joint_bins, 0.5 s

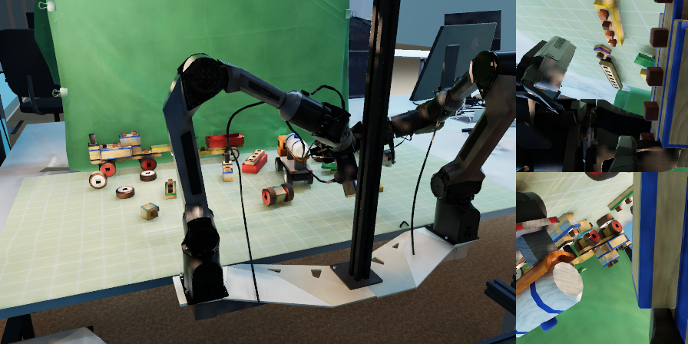R joints -6 65 -20 90 62 86, 224 -129 179, 45 83 -33, -64 56 52, 31. L joints -96 86 -52 75 47 54, 118 -78 187, 64 -57 -51, 46 82 -34, 52. Camera -689 424 499, 88 -31 -36, -33 -94 0

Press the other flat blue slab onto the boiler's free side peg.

128 128 128 128 128 128 48 127 128 127 127 129 128 134
